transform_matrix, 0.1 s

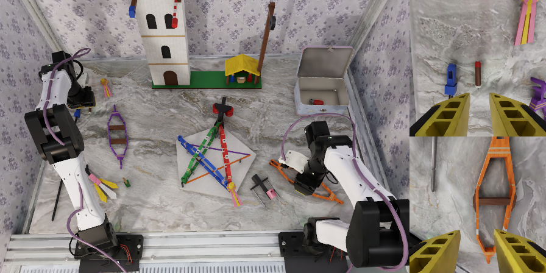R 176 -301 57, 0 0 -100, 82 -58 0, 40. L 491 447 54, 22 5 -97, 13 -99 -2, 21. Camera -152 2 953, 49 1 -87, -1 -100 -2
right matrix: 0.577 0.817 0.000 0.176 0.817 -0.577 0.000 -0.301 0.000 -0.001 -1.000 0.057; gripper: 0.040
left matrix: 0.967 0.135 0.218 0.491 0.128 -0.991 0.046 0.447 0.222 -0.017 -0.975 0.054; gripper: 0.021

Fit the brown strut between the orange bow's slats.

right matrix: 0.576 0.817 0.001 0.176 0.817 -0.576 0.000 -0.301 0.001 0.000 -1.000 0.057
left matrix: 0.960 0.134 0.244 0.497 0.130 -0.991 0.034 0.450 0.247 -0.001 -0.969 0.055; gripper: 0.022
